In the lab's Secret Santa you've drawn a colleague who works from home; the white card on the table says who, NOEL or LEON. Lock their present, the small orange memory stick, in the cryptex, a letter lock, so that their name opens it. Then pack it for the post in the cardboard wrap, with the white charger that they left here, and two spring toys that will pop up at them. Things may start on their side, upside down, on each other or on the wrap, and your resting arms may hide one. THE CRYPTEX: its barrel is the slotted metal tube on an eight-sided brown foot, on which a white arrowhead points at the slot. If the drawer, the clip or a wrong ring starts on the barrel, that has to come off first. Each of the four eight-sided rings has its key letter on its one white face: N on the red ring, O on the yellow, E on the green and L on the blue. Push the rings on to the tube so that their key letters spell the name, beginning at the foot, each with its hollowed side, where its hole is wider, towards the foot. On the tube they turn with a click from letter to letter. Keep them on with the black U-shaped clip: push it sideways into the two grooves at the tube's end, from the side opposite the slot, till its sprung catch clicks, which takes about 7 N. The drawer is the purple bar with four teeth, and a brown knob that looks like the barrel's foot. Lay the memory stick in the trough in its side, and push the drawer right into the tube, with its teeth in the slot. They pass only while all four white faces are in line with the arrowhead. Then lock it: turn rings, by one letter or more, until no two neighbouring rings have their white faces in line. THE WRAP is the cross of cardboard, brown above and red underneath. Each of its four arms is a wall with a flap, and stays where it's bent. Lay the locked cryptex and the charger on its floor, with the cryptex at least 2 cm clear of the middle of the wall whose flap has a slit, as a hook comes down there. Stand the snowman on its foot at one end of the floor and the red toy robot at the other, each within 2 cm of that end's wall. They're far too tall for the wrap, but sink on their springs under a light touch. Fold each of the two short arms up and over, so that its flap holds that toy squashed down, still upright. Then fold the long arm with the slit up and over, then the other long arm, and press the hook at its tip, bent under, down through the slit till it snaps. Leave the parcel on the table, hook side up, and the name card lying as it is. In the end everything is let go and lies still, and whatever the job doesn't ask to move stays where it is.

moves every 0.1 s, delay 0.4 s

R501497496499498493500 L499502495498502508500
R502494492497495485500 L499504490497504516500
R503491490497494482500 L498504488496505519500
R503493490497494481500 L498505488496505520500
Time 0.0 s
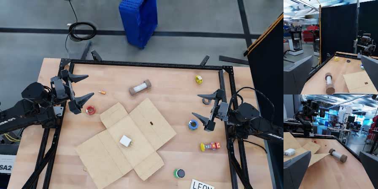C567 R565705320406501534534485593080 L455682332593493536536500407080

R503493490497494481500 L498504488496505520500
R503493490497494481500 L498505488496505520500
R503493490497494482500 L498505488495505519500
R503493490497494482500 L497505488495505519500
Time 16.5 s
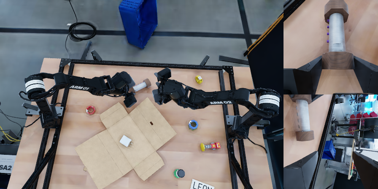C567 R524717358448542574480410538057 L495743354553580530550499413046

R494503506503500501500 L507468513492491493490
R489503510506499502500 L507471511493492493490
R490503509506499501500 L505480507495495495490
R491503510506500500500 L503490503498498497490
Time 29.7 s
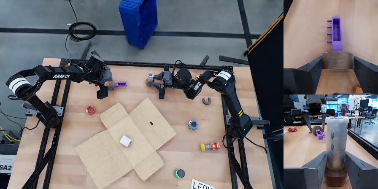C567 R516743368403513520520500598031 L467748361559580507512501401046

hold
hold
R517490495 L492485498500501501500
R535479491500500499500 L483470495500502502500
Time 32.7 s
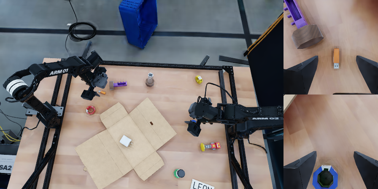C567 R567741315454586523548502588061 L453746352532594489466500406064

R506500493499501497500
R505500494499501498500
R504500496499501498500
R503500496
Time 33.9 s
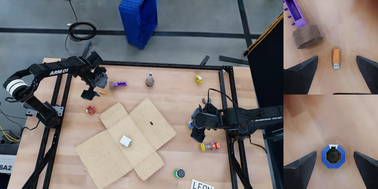C567 R572741308465591521551499586061 L453746352532594489466500406064

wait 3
R500505500 L501505500500500500468
R500509500 L501508500501500500468
R501511499 L501509500500500501479
R500509499 L501507500
R500507499 L501505500
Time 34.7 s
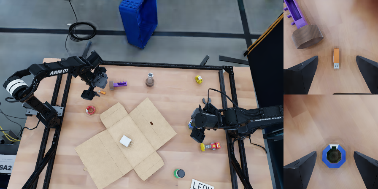C567 R572742308465591521551500586061 L453746353532594489466500406053

R501506500 L500504500
R501505500 L500505499
R501506500 L500505499
R500506500500501501500 L501505500
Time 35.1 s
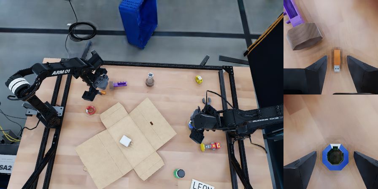C567 R572745307465591521551500586061 L453749352531594489466500406032

R500504500 L500503500
hold
hold
hold
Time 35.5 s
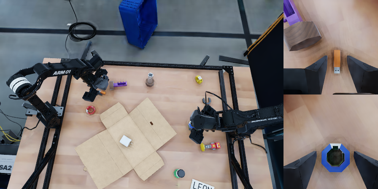C567 R572747307465591521551500586061 L454751352531594489466500406032

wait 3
R500500500500500500460 L500500500500500500468
R500500500500500500460 L500500500500500500468
R500500500500500500460 L500500500500500500481
R500500500500500500460 L500500500500500500491
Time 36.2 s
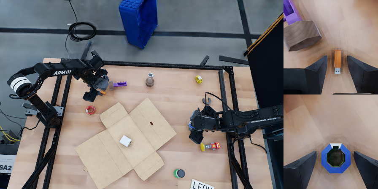C567 R572748307464591521552500585061 L454751352531594489466500406032

R500500500500500500460 L500500500500500500491
R500500500500500500460 L500500500500500500491
R492487509502497501490 L500481500500495499491
R484474518503495503490 L500461499500489499491
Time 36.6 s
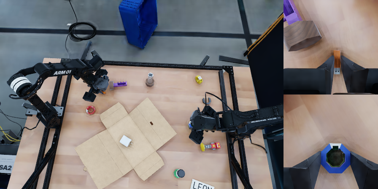C567 R572748307464591521552500585044 L454751352531594489466500406010

R477475524504494503490 L504462502500488499491
R475485525503495503490 L509473504500490500491
R476490525502496503490 L511479505500491500491
R475490526502496503490 L517486507500492500491
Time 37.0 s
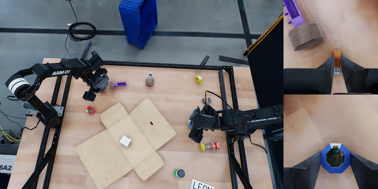C567 R569743311463590522549499587044 L454744352532594491473501404010

R475490525503496503490 L523493510500491499491
R475490526503496503490 L526495512500491499491
R475490526503496503490 L526498512500491500491
R474490526502496503490 L526500512500491500491
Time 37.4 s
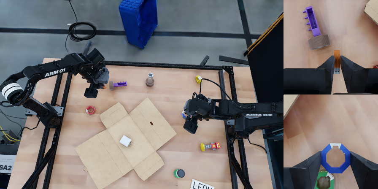C567 R559738322457588522543498590044 L459735355533594496487500401010

R475490526503496503490 L526502511500491500491
R475490526503496502490 L527508511499491499491
R475490526503495502490 L528514512500491499491
R475489526503496503490 L527517512500491500491
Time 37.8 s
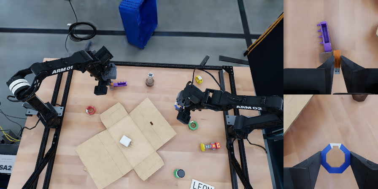C567 R550735331453585523539497592044 L468735358533594500498501400010

R474490526502496503490 L516510507500495500491
R474490526503496503490 L505503502
R475489526503496503490
R475490526503495503490
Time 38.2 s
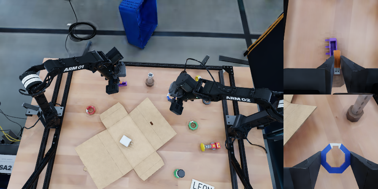C567 R541731342449583523534494594044 L479740363533594504510500401010

R475490526502496503490
R477491524502496502490
R485494515502497501490
R488496512501498501490
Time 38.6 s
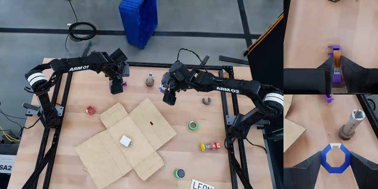C567 R531728353445580523529493595044 L481740363532594504512500401010

R489496512501498501490
R488494512501498502490
R491495510
R492497508501499501490
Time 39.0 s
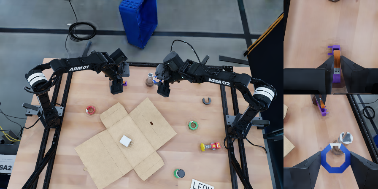C567 R524726360442579522525491596044 L481740363532594504512500401010

R493497506
R495498504501499501490
R496497504
R497498505
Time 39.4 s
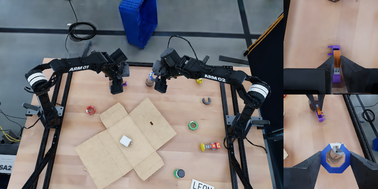C567 R520724365440577522524491597044 L481740363532594504512500401010

R496497504501499501490
R496498503
R497499503
R498499502
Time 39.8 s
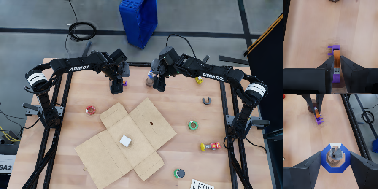C567 R519724366440577522523490597044 L481740363533594504512500401010

R499499501
R499499500
hold
hold
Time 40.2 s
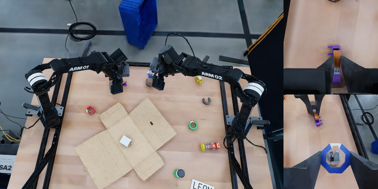C567 R518724367439576522522489597044 L481740363533594504512500401010

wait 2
R499506500500499500490 L501505501501500499491
R499511501499498500490 L501509501502501498491
R500515501 L500510500
R500514500 L499510499
R498510501 L499505499
R496507502 L500502500
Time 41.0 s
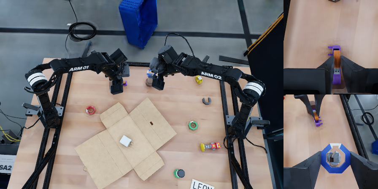C567 R517725368439576521521490597044 L481742363534594505512501401010

R498505502496500493490 L500501500
R500504500492500486490
R501502499489500483490
R502504499489500483490
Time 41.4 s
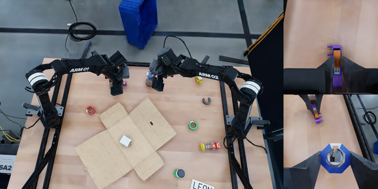C567 R517730368439576520521491597044 L481744363535594506511502401010

R500514500494500490490
R500522500498500496490
R500524500
R500513500
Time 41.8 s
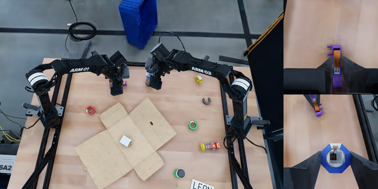C567 R517731368456589509520500598044 L481744363534594506511502401010

R500510500
R500511500
R500511500
R500509500
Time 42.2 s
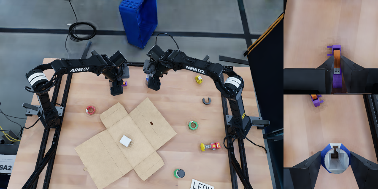C567 R517739368459591507520501598044 L481744363534594505511502401010

R500507500
R500506500
R500506500
R500506500
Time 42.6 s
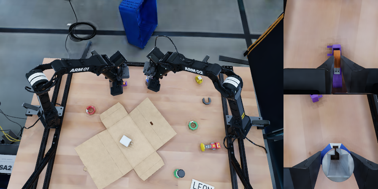C567 R517742368459591507520501598044 L481744363534594505511502401010

R500506500
R500504500
R500502500
hold
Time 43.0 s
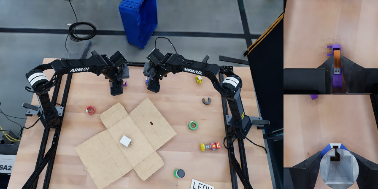C567 R517745368459591507520501598044 L481744363534594505511502401010

hold
hold
R501501499500500500519 L500500500500500500540
R501501499500500500519 L500500500500500500540
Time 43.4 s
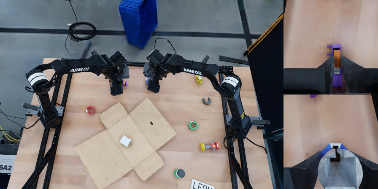C567 R517745368459591507520501598044 L481744363534594505511502401010

R500500500500500500517 L501500500500500500540
L500500501500500500521
L501500500500500499507
hold
hold
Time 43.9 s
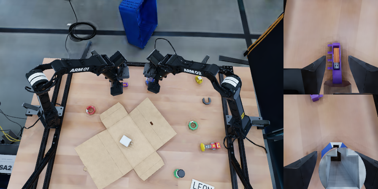C567 R517746368459591507520501598061 L481744363534594505511502401050

hold
hold
R500485499 L501493496500501501500
R501470499 L501487492
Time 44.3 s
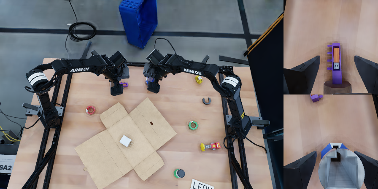C567 R517746368459591507520501598061 L481745363535594505511501401057

R501461500 L501484490500502501500
R500475500 L500490494
R503479497500501500500 L502492484500504502500
R507475494500503500500 L503491472501507504500
R509469493500504500500 L505489465501509505500
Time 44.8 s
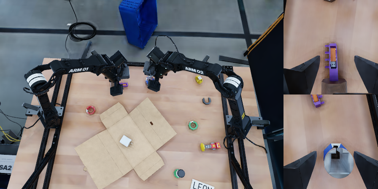C567 R517736368459591507520501598061 L481740361534594505509502400057

R515477485499507500500 L505492466501508505500
R522486479499510500500 L504494466501508505500
R525492474499512500500 L504494466501508505500
R516494485500508500500 L503496478500505503500
